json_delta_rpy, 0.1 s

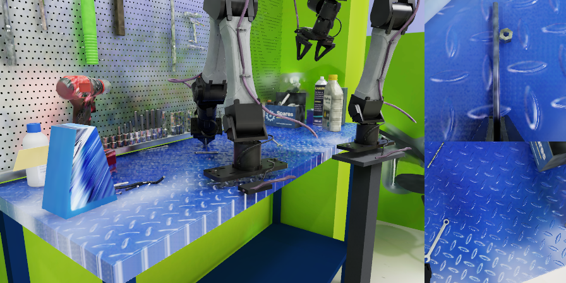R 279 -271 299, 46 2 -89, 1 -100 -2, 90. L 378 112 14, 59 -32 -74, -49 -87 -1, 4. Camera -555 672 241, 83 -52 -21, -53 -85 -1

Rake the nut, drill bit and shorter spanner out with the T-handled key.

{"left": {"position": {"x": -2.7, "y": -8.0, "z": 0.3}, "rotation": {"roll": 0.0, "pitch": 0.0, "yaw": -1.0}, "grip": 0.00}}
